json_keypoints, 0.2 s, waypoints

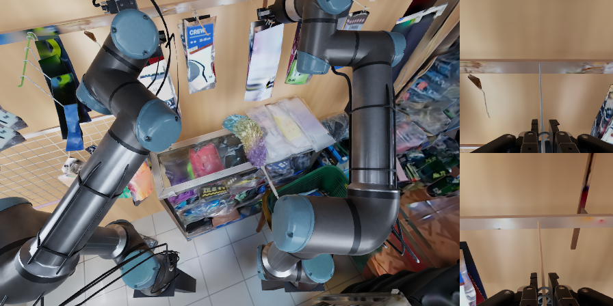R 649 -132 728, 80 28 -53, 33 -94 0, 16. L 530 240 714, 80 28 -53, 33 -94 0, 16. Camera -97 7 1092, 54 -2 -84, -3 -100 1
{"right": {"points": [553.5, -165.7, 791.8, 643.4, -115.0, 728.1, 655.3, -149.1, 728.0]}, "left": {"points": [434.7, 206.2, 777.9, 536.4, 222.7, 713.8, 524.6, 256.8, 713.9]}}

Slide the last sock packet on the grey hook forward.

{"right": {"points": [543.6, -169.5, 792.9, 634.3, -120.9, 729.1, 644.7, -150.9, 729.0]}, "left": {"points": [399.4, 195.3, 778.6, 500.7, 213.5, 714.8, 490.3, 243.6, 714.9]}}
